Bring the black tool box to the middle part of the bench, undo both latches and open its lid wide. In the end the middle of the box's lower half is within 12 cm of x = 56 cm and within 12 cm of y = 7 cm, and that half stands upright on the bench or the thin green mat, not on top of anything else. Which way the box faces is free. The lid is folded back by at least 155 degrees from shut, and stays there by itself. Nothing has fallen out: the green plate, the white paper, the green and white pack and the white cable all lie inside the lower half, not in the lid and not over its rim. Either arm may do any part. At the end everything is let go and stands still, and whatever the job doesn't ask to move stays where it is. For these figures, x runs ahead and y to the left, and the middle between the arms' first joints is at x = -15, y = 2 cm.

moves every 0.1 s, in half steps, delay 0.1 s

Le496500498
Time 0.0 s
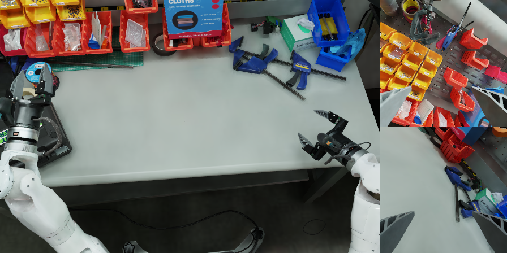C563 R590757379455542579550439561084e602760253 L396687385505480598588454486083e423763272

L498502500499500506500e487498492
L494506499496500514500e472496482
L492510499496500520500e457492473
L490514499495500524500e448488461
L492522499492502529500e439480454
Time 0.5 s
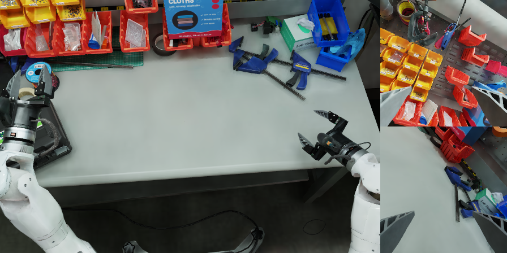C563 R590757379455542579550439561084e602760253 L395688384508482598593466487083e416760267

L494528499488504535500e432470447
L494536499485504538500e426460443
L496544498483506542500e427450437
L499558496478510546500e428438433
L497568492476512547500e432426433
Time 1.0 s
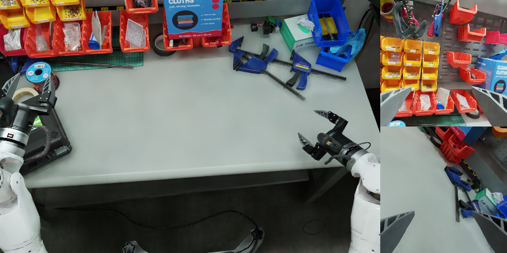C563 R590757379455542579550439561084e602760253 L394695383516496599599496484083e400751255

L494580487472512549500e438414434
L492588481468514550500e445402439
L487594472464516550500e454392446
L479598461460516549500e465386453
L472600450456516549500e476382463
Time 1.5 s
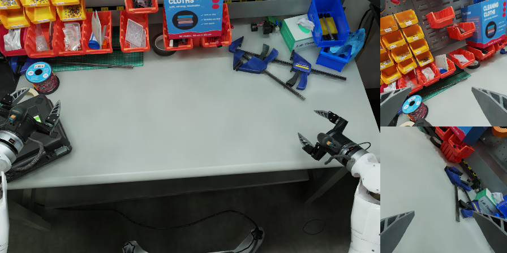C563 R590757379455542579550439561084e602760253 L393714377524531592588532466083e386726239

L465596441454516547500e487380472
L458588434454516543500e498382482
L454574428455516541500e507390495
L445560421455512539500e514396498
L447546421455510535500e521402507
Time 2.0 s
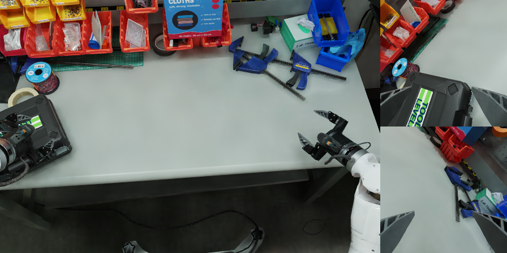C563 R590757379455542579550439561084e602760253 L384736361516573567564544437083e384697234

L451536423458508531500e525412511
L452524432462506528500e527426513
L459514439469504524500e526438515
L466508449475504519500e523452513
L476504463480504514500e517466512
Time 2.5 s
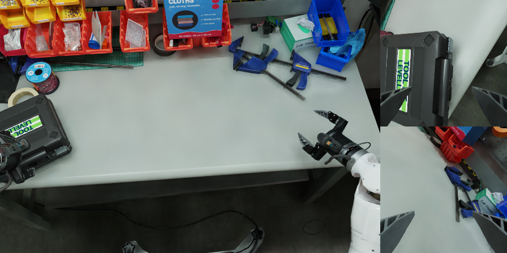C563 R590757379455542579550439561084e602760253 L372742342497593537548534419083e390677236

L485502478487500506500e511482509
L493500491e503492504
hold
hold
hold
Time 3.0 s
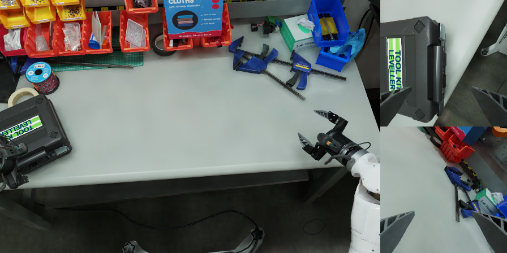C563 R590757379455542579550439561084e602760253 L370742339494595532547531417083e392673238

hold
L501508504500500500460
L501518510500500500460
L502534520500500500468
L503548529500498500487
L501552524500498500495
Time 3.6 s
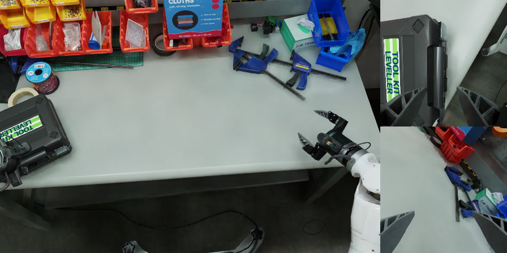C563 R590757379455542579550439561084e602760253 L370747342494595532547531417039e391674240

L500548520
L498542516
L498538514
L501526512
L501518508
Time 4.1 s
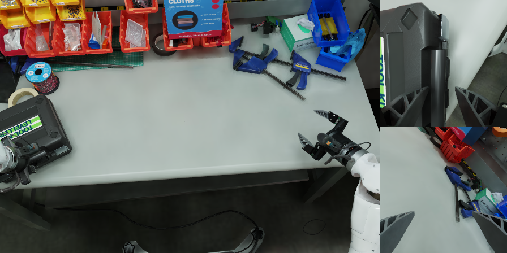C563 R590757379455542579550439561084e602760253 L370758346494595531548531417036e390676245

L499508506502500500472
L500504504502500500472
L502502500500500500485
L502500500500500500490
L502502500500500500490
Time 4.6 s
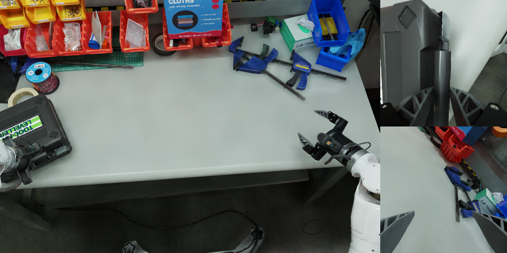C563 R590757379455542579550439561084e602760253 L370760347493595532548531418019e390677246

L502502500500500500490
L510498503500498498490
L520494504500496498490
L547490510502490496490
L571486515505484495490
L596488524507482493490
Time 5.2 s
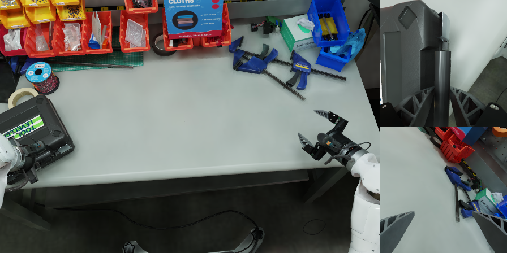C563 R590757379455542579550439561084e602760253 L375760347493595531554530422019e391676247

L605488531509480493490
L613490534509480495490
L613492534509480495490
L612492536509482493490
L612490538509484493490e518486547
